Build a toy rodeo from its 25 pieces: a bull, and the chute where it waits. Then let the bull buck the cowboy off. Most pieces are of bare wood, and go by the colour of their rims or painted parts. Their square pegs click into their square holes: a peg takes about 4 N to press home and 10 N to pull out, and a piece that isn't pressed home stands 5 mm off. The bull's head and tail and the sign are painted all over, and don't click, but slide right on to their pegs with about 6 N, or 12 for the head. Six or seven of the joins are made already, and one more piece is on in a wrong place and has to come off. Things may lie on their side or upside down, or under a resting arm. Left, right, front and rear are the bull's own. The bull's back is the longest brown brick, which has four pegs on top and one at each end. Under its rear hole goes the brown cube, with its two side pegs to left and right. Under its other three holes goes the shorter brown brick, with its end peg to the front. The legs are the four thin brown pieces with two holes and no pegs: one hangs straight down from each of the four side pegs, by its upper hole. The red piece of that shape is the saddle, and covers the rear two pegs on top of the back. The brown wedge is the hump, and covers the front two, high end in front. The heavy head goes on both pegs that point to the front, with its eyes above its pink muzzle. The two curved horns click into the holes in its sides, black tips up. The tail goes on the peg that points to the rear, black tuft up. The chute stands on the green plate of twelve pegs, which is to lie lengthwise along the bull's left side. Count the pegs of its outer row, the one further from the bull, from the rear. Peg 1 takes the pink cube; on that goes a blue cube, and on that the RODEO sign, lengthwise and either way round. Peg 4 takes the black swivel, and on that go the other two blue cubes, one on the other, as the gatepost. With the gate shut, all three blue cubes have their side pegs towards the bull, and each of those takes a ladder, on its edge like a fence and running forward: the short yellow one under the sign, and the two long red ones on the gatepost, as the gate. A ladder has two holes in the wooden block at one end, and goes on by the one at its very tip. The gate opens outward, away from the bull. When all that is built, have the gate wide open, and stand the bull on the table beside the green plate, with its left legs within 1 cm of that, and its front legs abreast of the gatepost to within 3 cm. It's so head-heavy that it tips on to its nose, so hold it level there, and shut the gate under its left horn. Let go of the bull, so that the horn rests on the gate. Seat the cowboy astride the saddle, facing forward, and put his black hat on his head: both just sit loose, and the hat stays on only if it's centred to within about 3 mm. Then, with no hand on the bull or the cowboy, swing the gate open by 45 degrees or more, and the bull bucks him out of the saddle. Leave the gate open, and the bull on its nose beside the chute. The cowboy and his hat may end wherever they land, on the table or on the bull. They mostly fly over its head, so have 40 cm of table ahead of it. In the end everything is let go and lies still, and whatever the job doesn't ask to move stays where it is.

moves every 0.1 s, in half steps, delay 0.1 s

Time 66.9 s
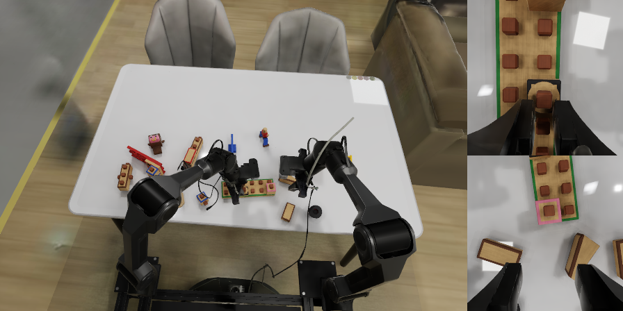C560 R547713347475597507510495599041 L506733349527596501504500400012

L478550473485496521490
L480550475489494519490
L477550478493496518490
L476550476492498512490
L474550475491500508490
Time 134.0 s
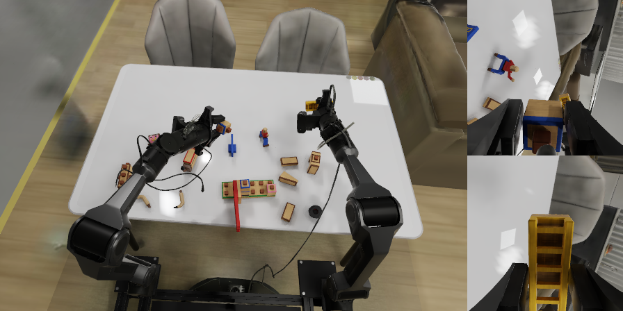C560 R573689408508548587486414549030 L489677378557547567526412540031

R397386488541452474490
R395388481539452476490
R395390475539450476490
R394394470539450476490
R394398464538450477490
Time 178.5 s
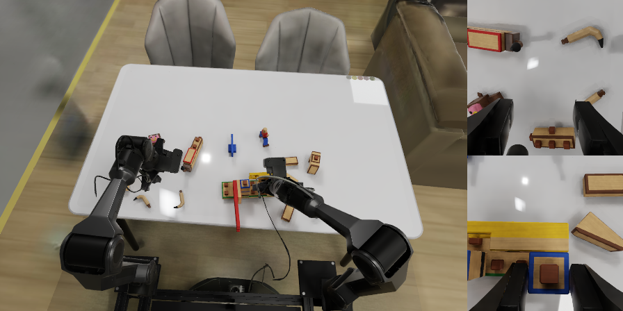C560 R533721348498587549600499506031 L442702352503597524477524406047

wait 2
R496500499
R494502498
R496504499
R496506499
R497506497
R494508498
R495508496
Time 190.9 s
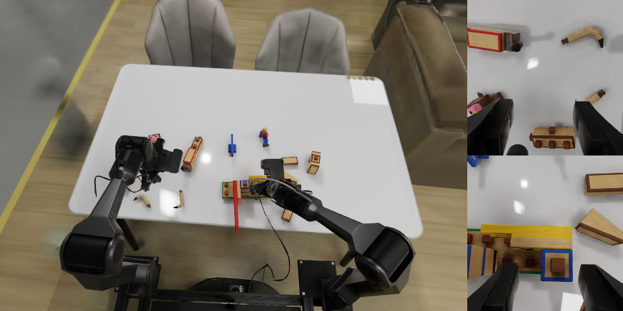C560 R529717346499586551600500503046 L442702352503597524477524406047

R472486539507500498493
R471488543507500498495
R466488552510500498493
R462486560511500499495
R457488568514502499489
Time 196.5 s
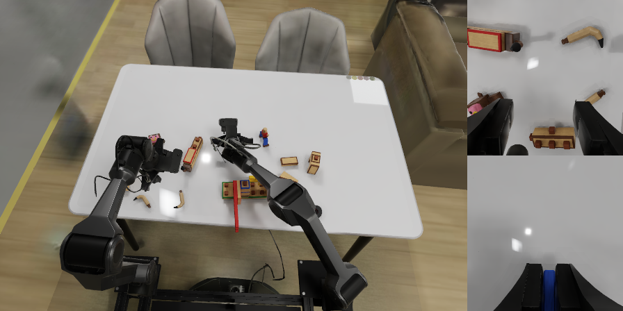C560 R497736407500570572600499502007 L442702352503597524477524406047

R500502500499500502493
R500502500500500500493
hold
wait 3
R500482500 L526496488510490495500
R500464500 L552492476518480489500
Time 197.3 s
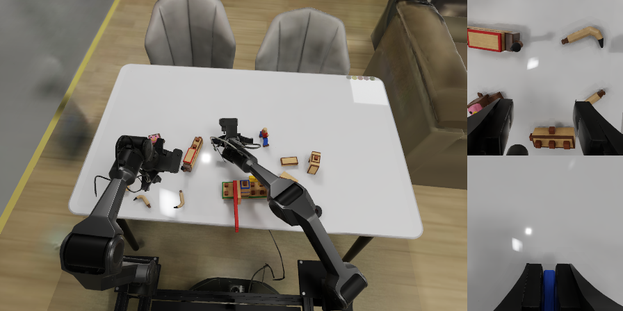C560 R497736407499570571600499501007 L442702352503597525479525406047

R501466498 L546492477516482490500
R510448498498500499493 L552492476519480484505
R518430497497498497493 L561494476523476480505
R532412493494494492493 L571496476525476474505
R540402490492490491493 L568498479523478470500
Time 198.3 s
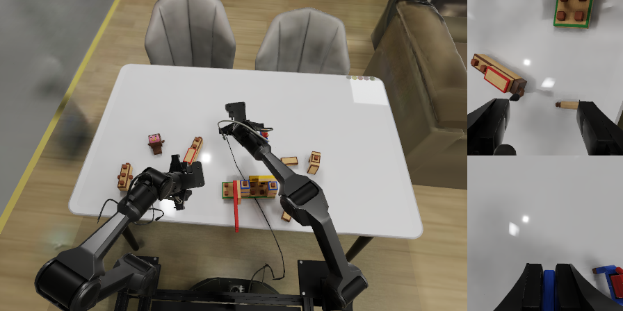C560 R507712403497577564599492513007 L466703342520586546515544411053

R525446471491480495493 L541496498511494478505
R523444464490476494493 L547496498511494475505
R528436458488472492493 L555496494510494469500
R519448469491478498493 L541494498510496477500
R517452462491474498493 L549494495509496471500
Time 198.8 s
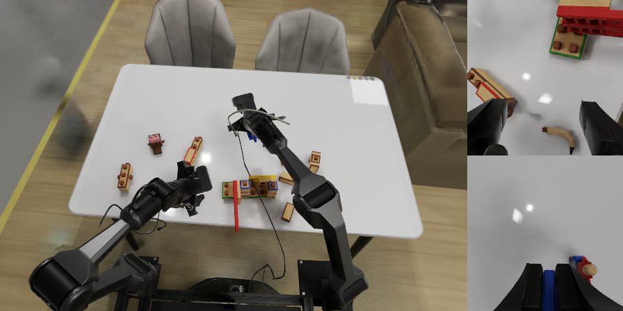C560 R512700398493581559596489527007 L473704340528582550525544414058

R516454453489466498493 L563494491510494464500
R511464457490470497493 L559494493509494465500
R509466453490464499493 L564492489505494460500
R507472446489460498493 L571492488505496457500
R505482439486452498493 L581494483502496452500
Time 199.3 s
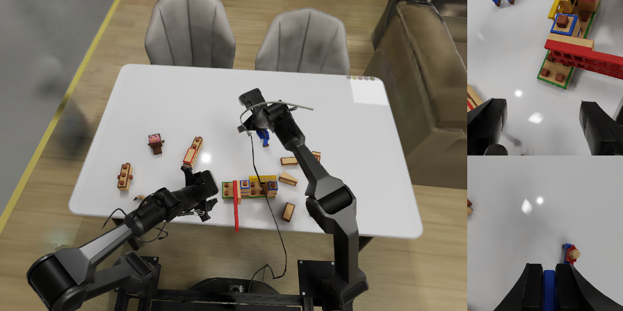C560 R518690390484584552588488546007 L483706337541575552538538416058

R502488436487448500493 L586496479499494446500
R495500438487448502493 L585498481494494445500
R491508440488446505493 L584498480492494445500
R486518440488446508493 L579494481493496447500
R483524440489446509493 L575492483492494445500
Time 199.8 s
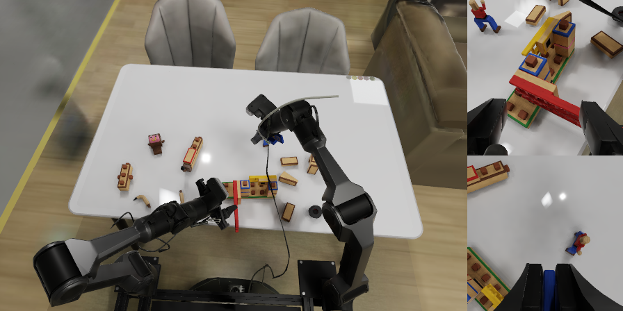C560 R522686379471587540567489573007 L497708331559563551552519417058

R481534439487446512493 L553488490497496461500
R480540438487448515493 L533482499502498473500
R479552435484448518493 L519478503506500484500
R478558431483448520493 L515480505508502488500
R475562428485450527493 L513480503508502491500
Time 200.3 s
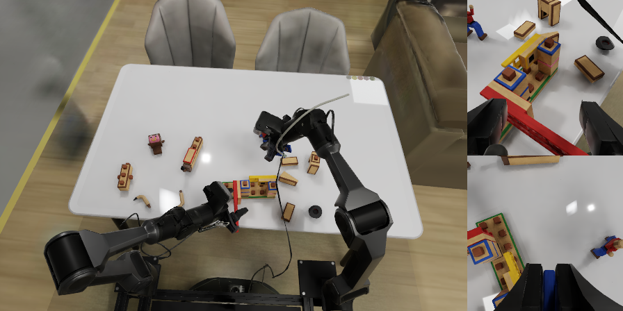C560 R524691367458588523537494593007 L503710329567555550558504418058

R473564427487452531493 L513480503509502492500
R475560428490456536493 L511482502509504492500
R474554435491462538493 L507488504507502495500
R472540450491472535493 L504494501
R473532458491480532493
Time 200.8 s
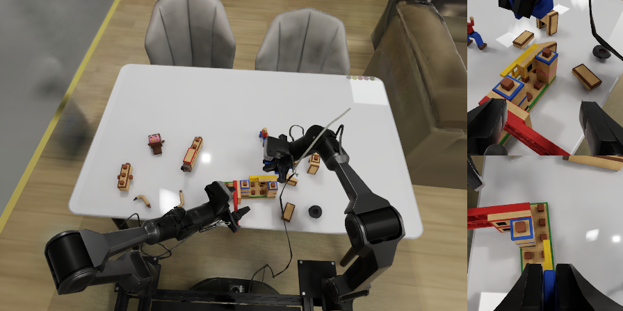C560 R525702354443582506507498600007 L505708330569551551557505418058

R472528462491486532493
R473528464490488531493
R472524468489490528493
R473516477486494525493
R473514482485498521493
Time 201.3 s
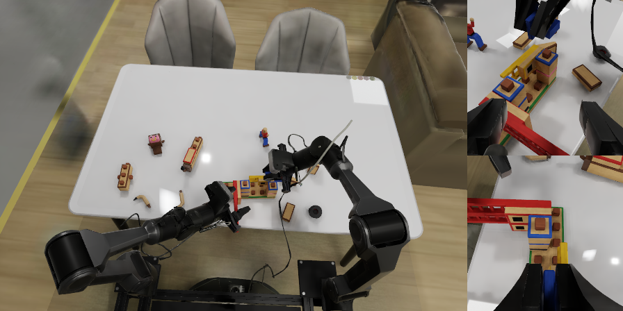C560 R525707349436577503497493600007 L505707330569551551557505418058

R473516485483500520493
R473520485482500518493
R473522485482502518493
R473524485480502520493
R473522485479502519493
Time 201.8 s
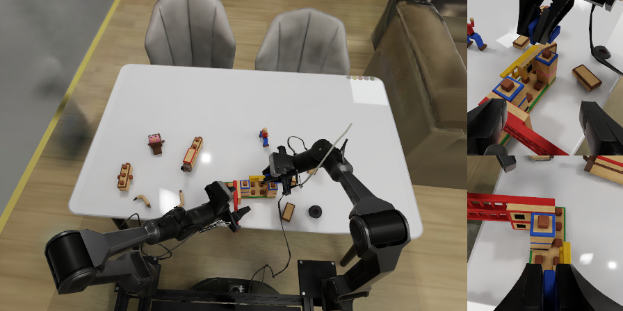C560 R525709349435576504495491599007 L505707330569551551557505418058

R472516487479502519493
R472512487479502519493
R472512487477502517493
R473512485477502517493
R473512485477502517493
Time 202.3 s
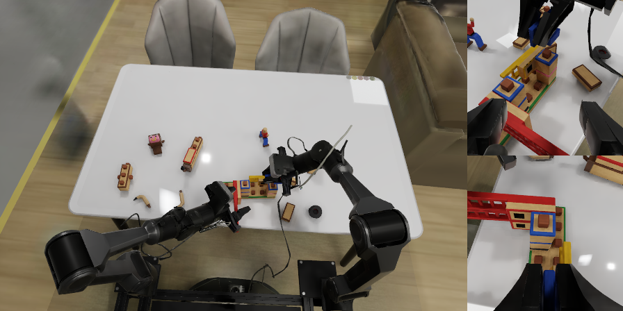C560 R525711349434575503495492600007 L505707330569551551557505418058

R476506485481502516493
R479498487487502512493
R487494491492500509493
R490494494495500506493
R494496495
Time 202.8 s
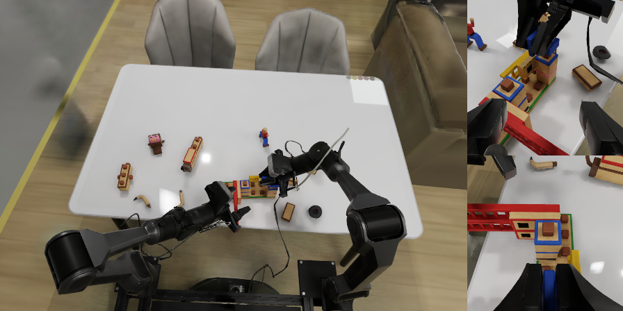C560 R522712347430571499497499600007 L505707330569551551557505418058

R497498497
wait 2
R503504500
R503506500502502501493
R503508500
R503508503
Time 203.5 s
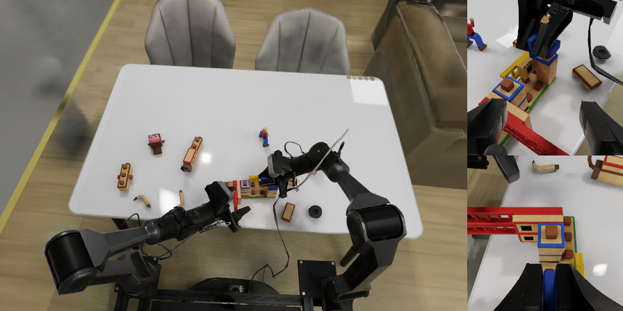C560 R522712346429570497497501600007 L505707330569551551557505418058

R505504507
R506502508
R508502509
R508502512
R505502512
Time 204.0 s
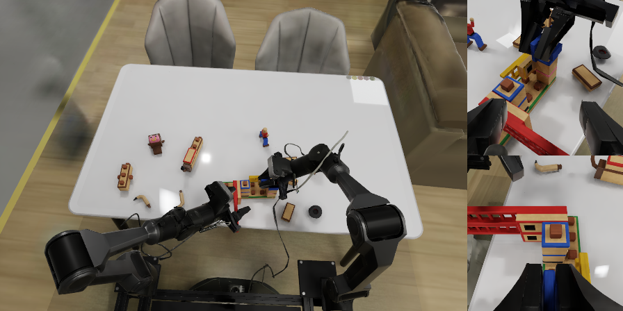C560 R522713345428570497496501600007 L505707330569551551557505418058

R502502513
R501502511
R499502510
R501502508
R500502506
R502504504
R503504505
R505504507
R506504508
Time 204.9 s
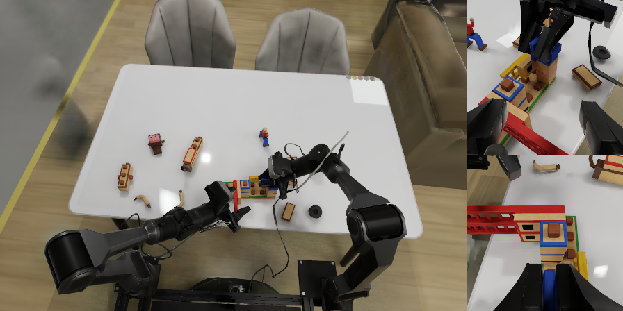C560 R522713346428570498497500600007 L505707330569551551557505418058

R505504510
R504504511
R502504510
R501506508
R501506508
R500506506
R502506507
R503508505
R502508507
R503510508
R503510508
R503510508
R503510508
R503510508
R503510508
R502510507
R503510505
R503508505
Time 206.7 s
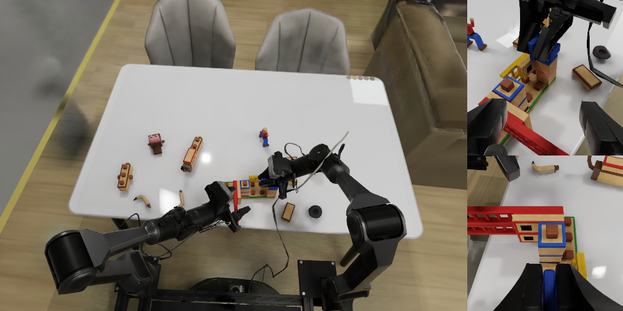C560 R522713346428569499497499600007 L505707330569551551557505418058

R503508503
R503508503
R503508503
R503508503
R503508503
R503508503
R503508503
R503508503
R505500507
R506492508
R506492508
R506494508
R505488504
R503486503
R503486500
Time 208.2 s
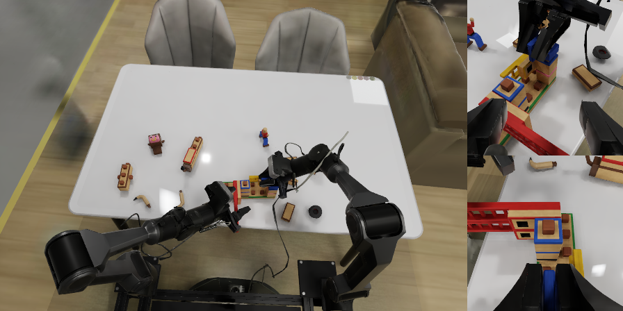C560 R522714347429570499498499600007 L505707330569551551557505418058

R503488500
R504490498
R504490498
R504492498
R504492501
R503492503
R502492501
R498494499
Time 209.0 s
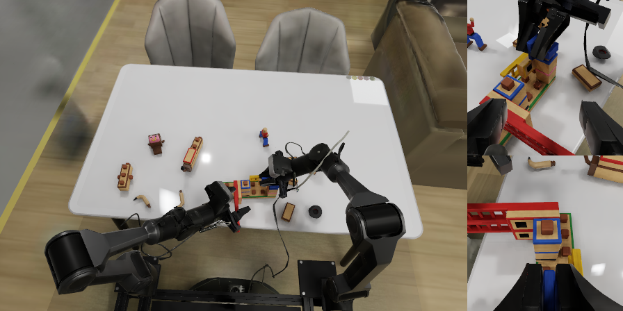C560 R522714348429570499498499600007 L505707330569551551557505418058

R497494497
R498494496
R497496495
R500496494
R501496493
R502496494
R503498497
R501498498
hold
R498498499
hold
R497498497
R497498495
R498500496
R501500496
R500502497
R500502497
hold
R500502497
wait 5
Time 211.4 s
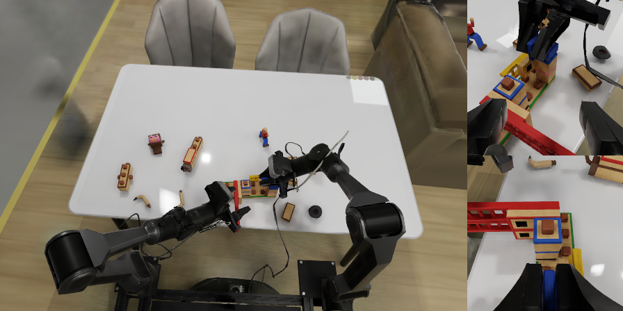C560 R523714348429570499498499600007 L505707330569551551557505418058

R501508498497498500493
R503516497496496499493
R507532492493496496493
R509548487490494494493
R513560482486496488493
R514564478486496485493
R515562479485496487493
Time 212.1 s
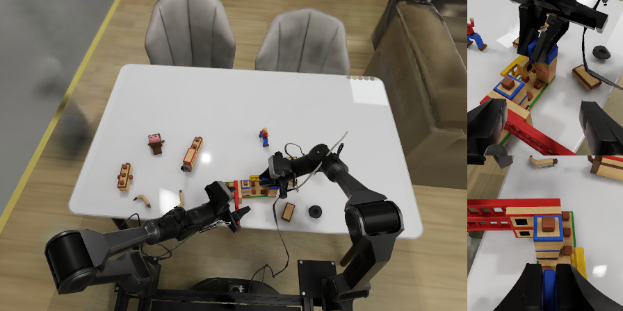C560 R523716348428570498497500600007 L505707330569551551557505418058

R514558480484496488493
R515556479485496490493
R515556479485494493493
R515556479488494492493
R517558477489494491493
R509530489494498495493
R501504498500500497493
R500500500
R500498500500500497493
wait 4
R500500500500500497514
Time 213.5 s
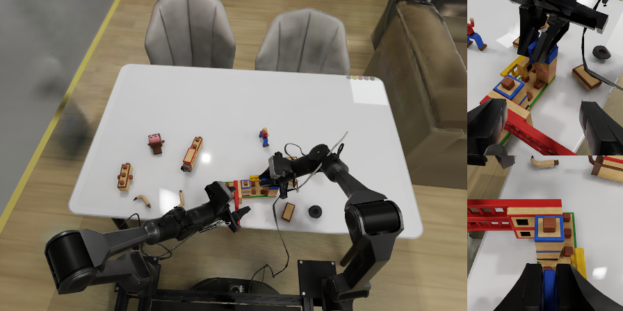C560 R523716348428569497496500600007 L505707330569551551557505418058

R500500500500500500511
R500500500500500500508
hold
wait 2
R503482500 L495482522496494502500
R506468500 L489464541495486503500
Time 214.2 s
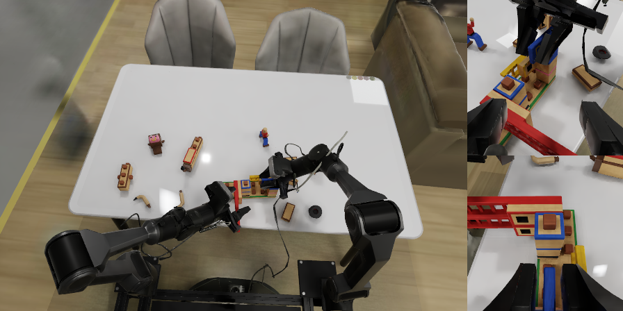C560 R523716348429570497496500600017 L505707330569551551557505418058

R508458499 L478464565490478505500
R510454498499502502500 L472470579489474506500
R511460496 L469480576489474506500
R513462498491508498506 L462492575486472507500
R513462498487514494506 L456500576486470507500
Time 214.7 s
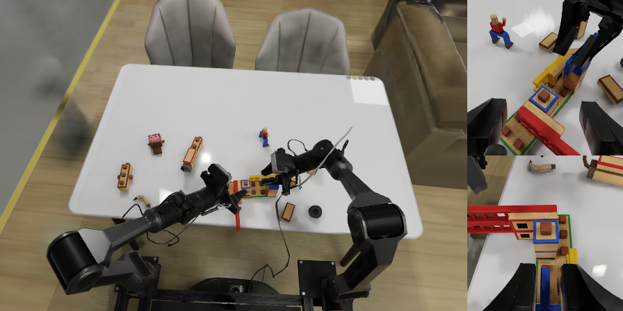C560 R524710348429570498498501600020 L500703344558558558569503428058

R511462499485518493500 L455502574488472505500
R513464503484522491507 L452504575488470505500
R513466506484524491507 L447504573488470505500
R512470508485526493500 L444504571488470505500
R512472508487528491506 L438506568488472505500
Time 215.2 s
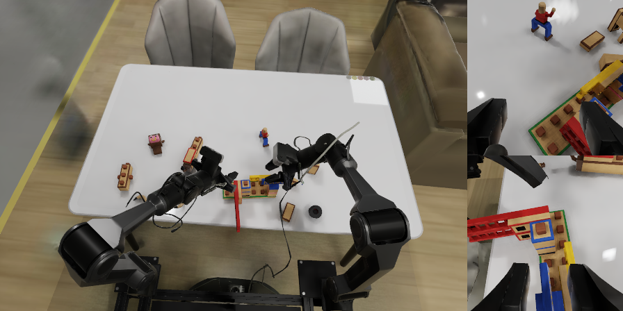C560 R527704349433574500514512598029 L491705358543565562583499444058

R512472508487528491506 L435508566488472505500
R511472509488528492500 L435508563488472505500
R511472509488528492507 L432508560489472504500
R509472511491530492506 L429508558489470504500
R509474511491530492500 L426508555489472504500
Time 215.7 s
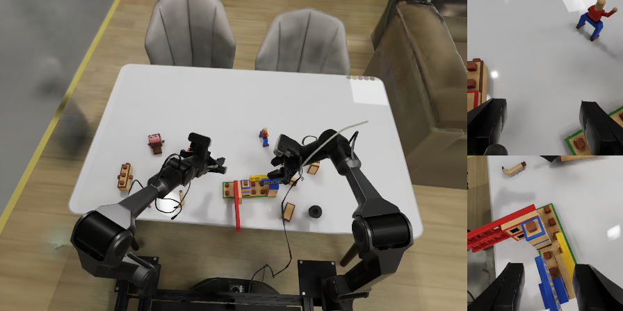C560 R529700351438578505532520593038 L480709370530571564591497459058

R509474511491530492506 L422508551489472504500
R510474513492532493506 L419508549489472504500
R510474513492532493500 L420508544489472504500
R511476515494532495505 L418508540489470504500
R513478516494532495500 L415506538489470504500
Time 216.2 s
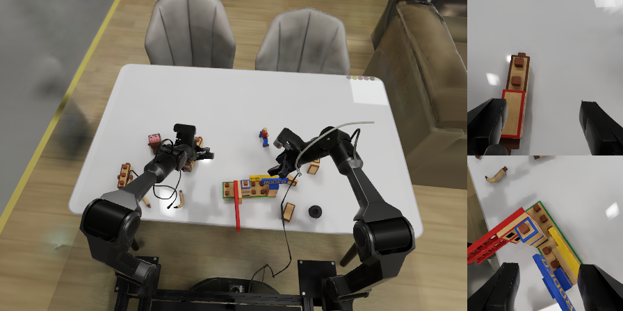C560 R531696352443582509551526582046 L466713381517576562597497478058

R513480516494532495500 L413506536489470504500
R514482517495532493500 L409506532489472504500
R513484519495532493500 L407506528489472504500
R513484519497532495500 L408504524489472504500
R514486520497534495507 L409504520490472502500
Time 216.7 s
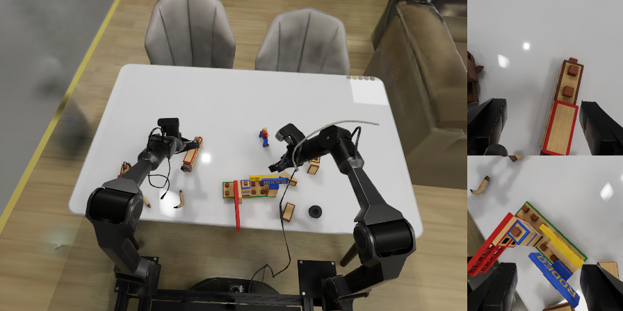C560 R533695353449585513568531566049 L450718388504581558600497498058

R516488522494536495507 L406504517490472502500
R514490523497532495500 L419500512492476503500
R518494526495534493505 L420500507492476503500
R519500527494538492505 L420500505492476503500
R522508530489544491508 L420502505492478503500
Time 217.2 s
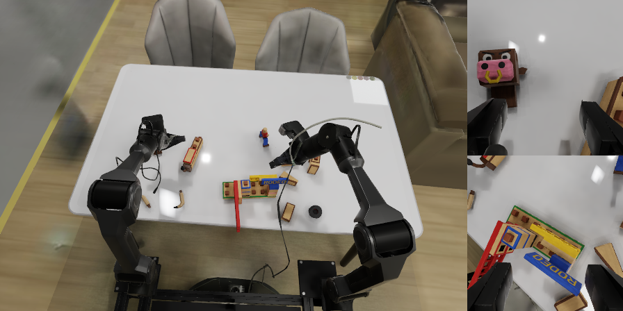C560 R536694354456589515583534544060 L433723393494585553599497516058

R524516531489546491506 L424502503492478503500
R525524532488546490510 L444504504493484505500
R525526532489546488507 L459506504495490503500
R527530533490546487511 L476498500497494503500
R528534532490544487508 L483486496
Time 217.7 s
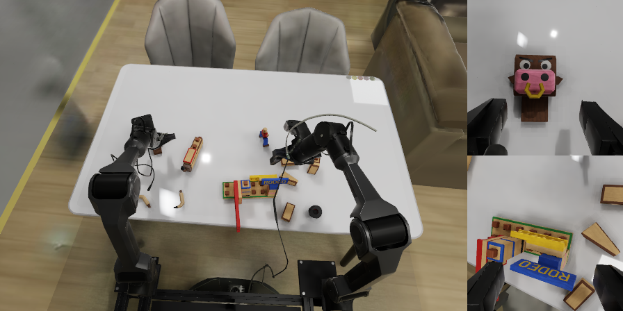C560 R539699356465593514593533514073 L425728395489587548597498525058

R529540533489544485513 L487476497
R529544533490544484509 L487472497
R531546532490544481505 L487472497
R533548529490542481500 L487472497
R533548529491542479500 L488474495
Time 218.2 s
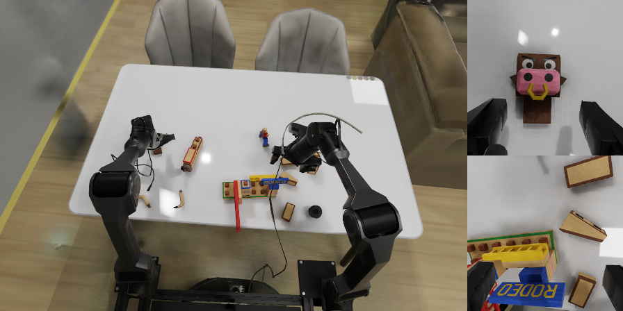C560 R543708359477597507595524480086 L424729395488587548597499526058

R536550526493542478500 L492480493
R536550523494542476500 L495486496
R537548521495540478500 L500494497
R530532520500526482500 L500498497
R527528521504520483500
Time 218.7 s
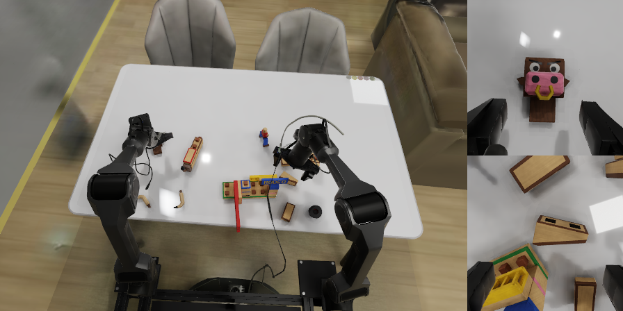C560 R547721360490599498586507449087 L423726395487587548596499527058

R527524521506518481500
R527524521507516482500
R526522519506514484500
R521518518508506488500
R520516517508502488500
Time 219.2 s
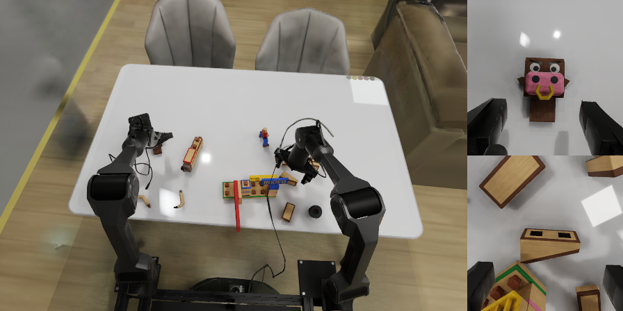C560 R549725360495600496580501440087 L423726395487587548596499527058

R520514517509500489500
R520514517509500489500
R518516516509498489500
R518510516511496491500
R518504516511496491500
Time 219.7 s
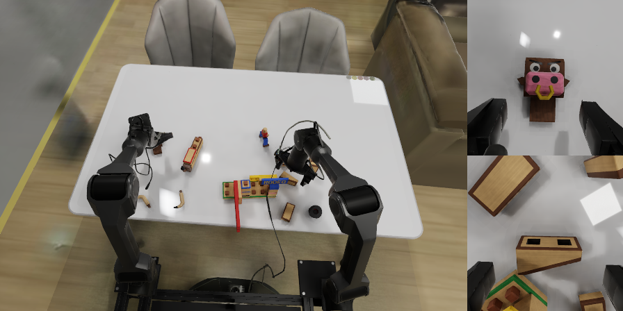C560 R549729361496600495578500437087 L423726395487587548596499527058

R515500516511496491500
R515496516511496491500
R518496516511496491500
R518496516511494491500
R514496512508496491500
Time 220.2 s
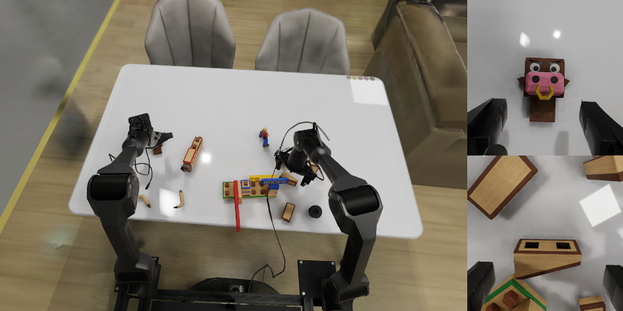C560 R550730361498600496578500437087 L423726395487587548596499527058

R508494509507496495500
R503494505
R502494504
R502496501
hold
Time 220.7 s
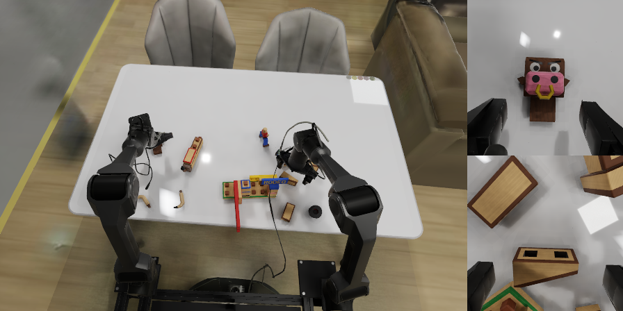C560 R551730362500600499579499439087 L423726395487587548596499527058

hold
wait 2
R499512502 L497518513
R499522504501502498500 L496534523
R499526507 L495542527
R500534506 L495538530
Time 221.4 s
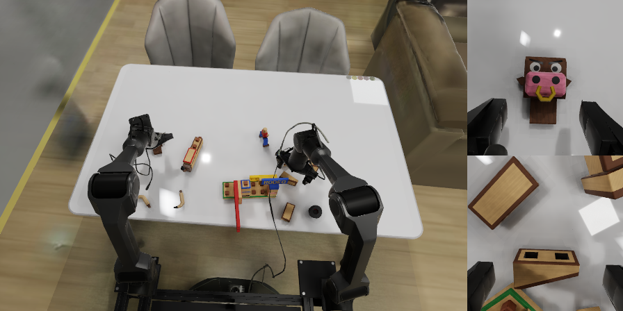C560 R551730363500600501579500439087 L423729396487587547596500527058

R499538502 L494530529
R500536500 L495522527
R500526500 L497512521
R500522500 L497510519
R500524500 L497510519
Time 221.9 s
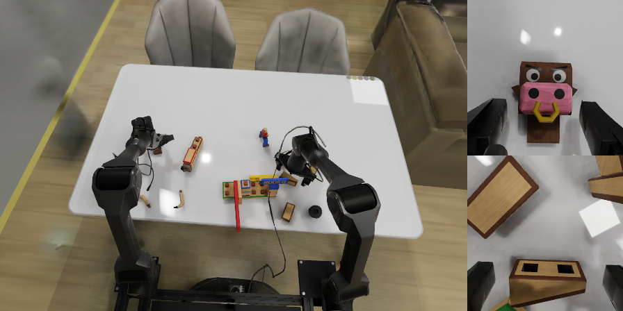C560 R551735363501600501579500439087 L422735398487588547596500526058

R500526500 L497512519
R500528500 L497514519
R500526500 L497512519
R498520499 L498506517
R498514499 L498500514
